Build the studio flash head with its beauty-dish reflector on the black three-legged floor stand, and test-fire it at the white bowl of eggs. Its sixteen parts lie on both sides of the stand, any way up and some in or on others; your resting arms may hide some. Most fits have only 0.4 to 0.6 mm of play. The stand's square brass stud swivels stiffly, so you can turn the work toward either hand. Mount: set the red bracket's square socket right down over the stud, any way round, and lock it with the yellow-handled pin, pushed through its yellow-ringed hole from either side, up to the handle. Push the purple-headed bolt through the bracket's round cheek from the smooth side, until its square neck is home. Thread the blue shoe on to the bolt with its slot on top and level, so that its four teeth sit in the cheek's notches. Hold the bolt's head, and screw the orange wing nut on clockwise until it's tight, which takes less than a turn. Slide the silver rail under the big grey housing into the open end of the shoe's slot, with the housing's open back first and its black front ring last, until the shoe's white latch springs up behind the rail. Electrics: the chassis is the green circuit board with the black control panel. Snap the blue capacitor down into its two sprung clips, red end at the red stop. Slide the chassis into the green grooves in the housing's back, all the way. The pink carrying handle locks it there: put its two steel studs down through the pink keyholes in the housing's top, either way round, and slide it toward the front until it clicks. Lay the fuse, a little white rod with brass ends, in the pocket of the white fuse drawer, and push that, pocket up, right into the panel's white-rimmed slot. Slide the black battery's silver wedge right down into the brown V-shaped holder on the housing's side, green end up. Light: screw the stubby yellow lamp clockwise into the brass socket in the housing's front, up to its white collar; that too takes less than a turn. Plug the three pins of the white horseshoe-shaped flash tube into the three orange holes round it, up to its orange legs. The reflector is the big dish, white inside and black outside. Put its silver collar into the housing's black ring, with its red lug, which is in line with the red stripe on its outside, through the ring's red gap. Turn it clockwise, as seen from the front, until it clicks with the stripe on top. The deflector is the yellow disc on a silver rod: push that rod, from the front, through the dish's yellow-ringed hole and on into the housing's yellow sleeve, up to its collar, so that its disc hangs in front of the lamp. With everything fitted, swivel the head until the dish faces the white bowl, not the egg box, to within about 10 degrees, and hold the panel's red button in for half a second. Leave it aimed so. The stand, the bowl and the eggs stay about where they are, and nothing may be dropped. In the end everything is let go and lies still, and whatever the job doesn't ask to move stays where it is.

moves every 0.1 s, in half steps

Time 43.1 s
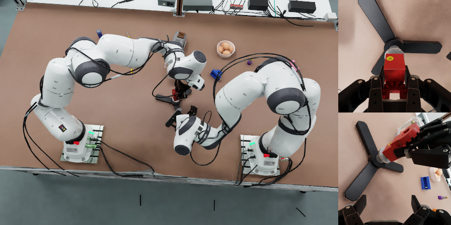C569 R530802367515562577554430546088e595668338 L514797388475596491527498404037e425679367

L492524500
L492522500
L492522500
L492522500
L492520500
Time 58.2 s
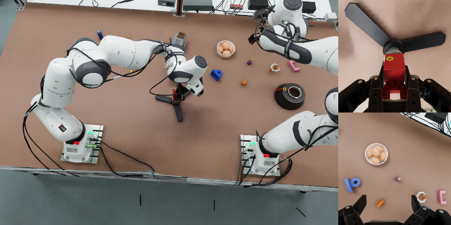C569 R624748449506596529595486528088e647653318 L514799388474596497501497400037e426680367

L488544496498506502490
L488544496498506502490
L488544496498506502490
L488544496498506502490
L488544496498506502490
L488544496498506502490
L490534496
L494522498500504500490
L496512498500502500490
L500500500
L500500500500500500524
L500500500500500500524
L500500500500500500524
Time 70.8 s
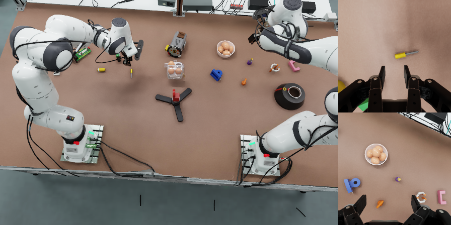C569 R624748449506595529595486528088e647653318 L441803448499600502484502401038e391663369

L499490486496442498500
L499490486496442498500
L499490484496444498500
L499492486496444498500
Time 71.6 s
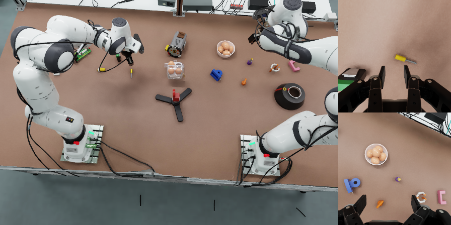C569 R624748449506595529595486528088e647653318 L441803448499600502541502409038e392662368

L499496484496444498500
L499498484496444496500
L499500484496444496500
L499502486496444496500
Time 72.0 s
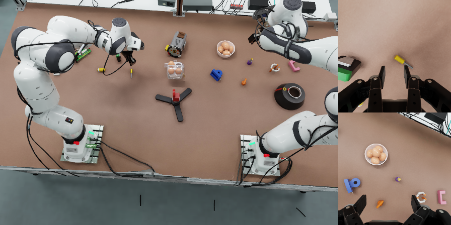C569 R624748449506595529595486528088e647653318 L441803448499600502565502424038e393662367

L499504486496446498500
L499506486496448498500
L501508486496452498500
L501510486496456496500
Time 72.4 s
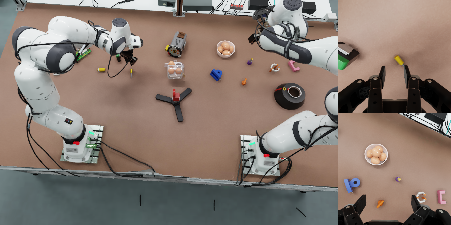C569 R624748449506595529595486528088e647653318 L440803448498600502582502443038e394662367

L501512486496458496500
L501514486496462496500
L501516486496464496500
L504520488496470496500
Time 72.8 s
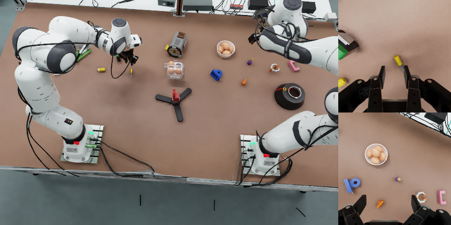C569 R624748449506595529595486528088e647653318 L440803447498600501591502459038e394663367

L504524490496476496500
L504530492496484496500
L506534492496490496500
L506538494498494496500
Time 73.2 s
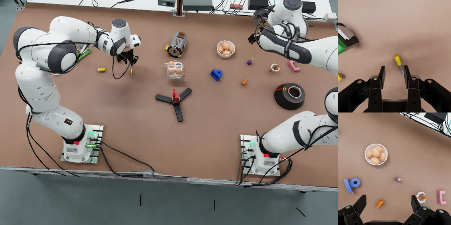C569 R624748449506595529595486528088e647653318 L440805447498600500594502466038e394663368

L508536494
L508530496
L506522494
L506516496
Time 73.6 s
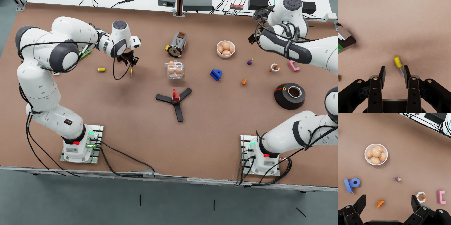C569 R624748449506595529595486528088e647653318 L440807446499600500594502466038e395664369

L506514496
L506514496
L504514496
L502512496
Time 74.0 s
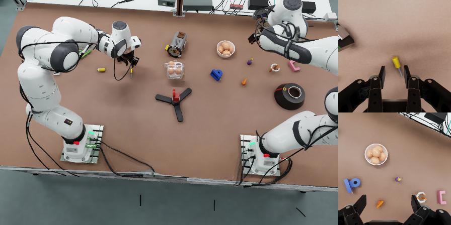C569 R624748449506595529595486528088e647653318 L440809446500600500595500468038e396664369

L500506498
hold
hold
hold
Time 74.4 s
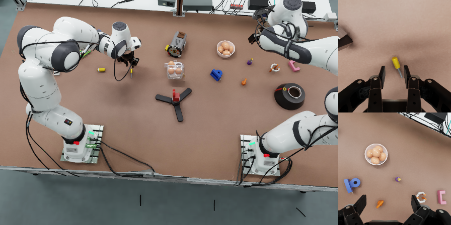C569 R624748449506595529595486528088e647653318 L440809446500600500595500468038e396665370

hold
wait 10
L500514500
L500530500
L500532500
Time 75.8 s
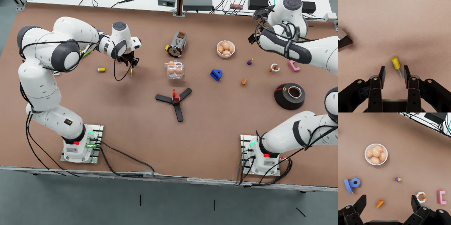C569 R624748449506595529595486528088e647653318 L441810446500600500594500467038e396665370

L500544498
L500552498
L500554498
L500546500
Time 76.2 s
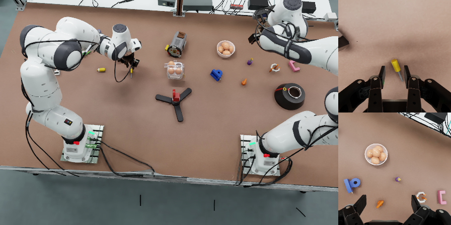C569 R624748449506595529595486528088e647653318 L441814446501600500595499467038e397666372

L500542500
L500538502
L500536502
L500538502
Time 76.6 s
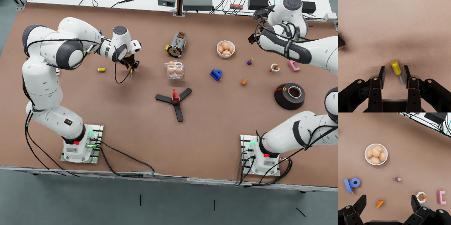C569 R624748449506595529595486528088e647653318 L440817446501600500595499468038e398668374

L502540502
L502538502
L502532504
L502526504
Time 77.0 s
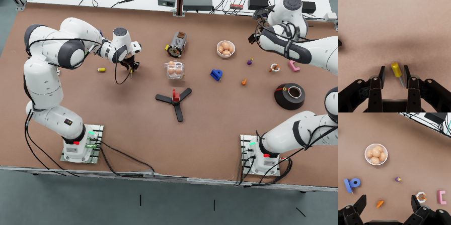C569 R624748449506595529595486528088e647653318 L440819445501600500595499468038e398669375

L502520504
L502518506
L502518506
L502518506
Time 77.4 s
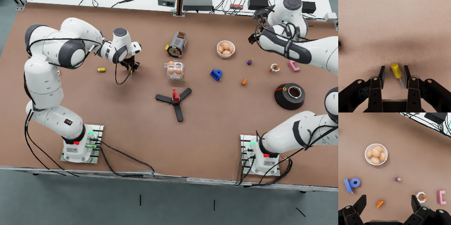C569 R624748449506595529595486528088e647653318 L440820445501600500595499468038e399669376

L502514504
L502510504
hold
hold
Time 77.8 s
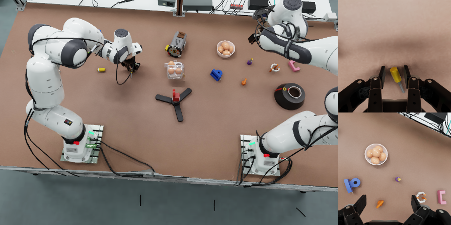C569 R624748449506595529595486528088e647653318 L441822446500600499594499467038e400671378

L498496500
L498494498
L498496498
L498496496
